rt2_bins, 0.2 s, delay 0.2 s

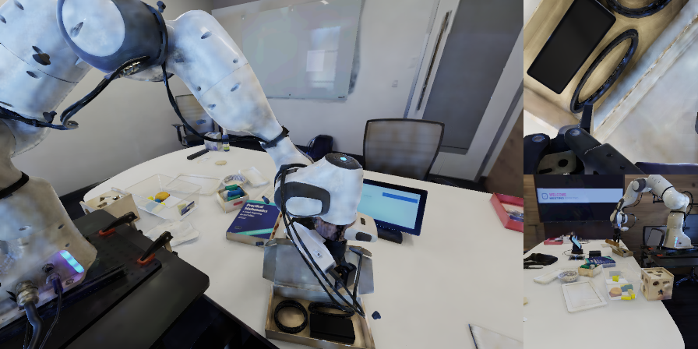R 363 -557 123, 1 -2 -100, 54 84 -1, 80. Camera -49 -613 633, 76 47 -46, 51 -86 -2

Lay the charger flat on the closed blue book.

0 121 123 126 128 128 110 44
